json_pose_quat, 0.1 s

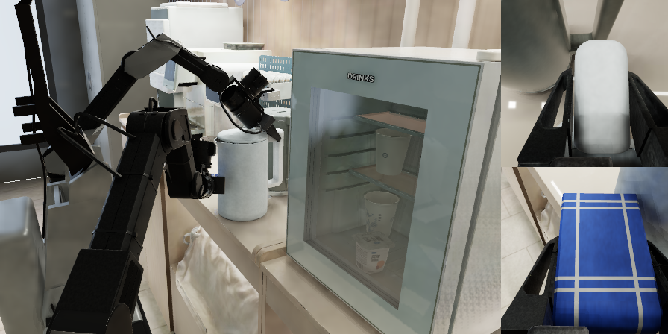R 330 186 104, 45 81 -37, 87 -49 0, 52. L 542 208 206, 71 4 -70, 6 -100 0, 32. Camera -4 -720 494, 43 84 -33, 89 -45 1
{"right": {"position": [0.330, 0.186, 0.104], "rotation": [0.284, -0.716, -0.417, -0.482], "gripper": 0.052}, "left": {"position": [0.542, 0.208, 0.206], "rotation": [0.011, -0.921, -0.027, -0.388], "gripper": 0.032}}

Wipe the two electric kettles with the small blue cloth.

{"right": {"position": [0.338, 0.176, 0.056], "rotation": [0.273, -0.723, -0.406, -0.489], "gripper": 0.011}, "left": {"position": [0.531, 0.204, 0.184], "rotation": [0.011, -0.935, -0.018, -0.353], "gripper": 0.000}}
